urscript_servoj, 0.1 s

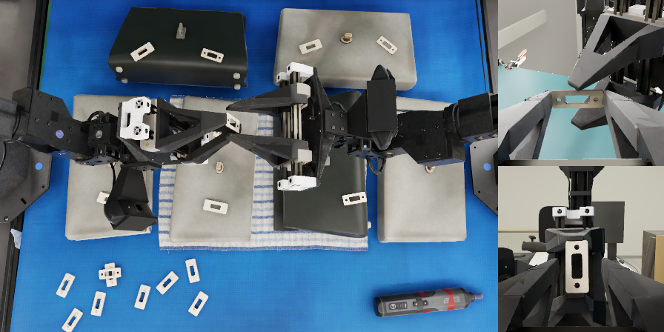R joints 0 10 39 -1 -70 1, 1 31 284, -1 93 37, 100 1 0, 30. L joints -2 0 56 -1 -78 91, -7 46 281, -1 -93 37, 1 -37 -93, 36. Camera -159 12 778, 21 1 -98, 1 -100 -1
servoj([0.0002, 0.1702, 0.6850, -0.0144, -1.2283, 0.0121]) # right
rq_move(126) # right
servoj([-0.0302, 0.0071, 0.9735, -0.0196, -1.3645, 1.5917]) # left
rq_move(99) # left

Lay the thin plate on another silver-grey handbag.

servoj([0.0024, 0.1716, 0.6880, -0.0107, -1.2377, 0.0095]) # right
rq_move(237) # right
servoj([-0.0312, 0.0055, 0.9753, -0.0210, -1.3635, 1.5917]) # left
rq_move(145) # left
